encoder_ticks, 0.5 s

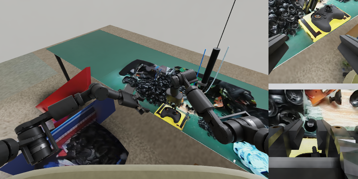R joints -42 98 79 -45 -16 78 51, 690 -274 9, 32 -24 -92, -59 -81 0, 20. L joints -130 -97 146 -63 -52 47 31, 614 -70 100, 21 -75 -63, -96 -27 0, 76. Torso joints 150. Base. Camera 117 1 723, 71 0 -70, 0 -100 0
1565,3165,2952,1538,1869,2932,2625,20,565,945,3710,1326,1451,2578,2400,76,150,0,0,2048

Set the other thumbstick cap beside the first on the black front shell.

1572,3158,2929,1554,1889,2922,2640,22,569,942,3705,1325,1456,2583,2402,78,150,0,0,2048
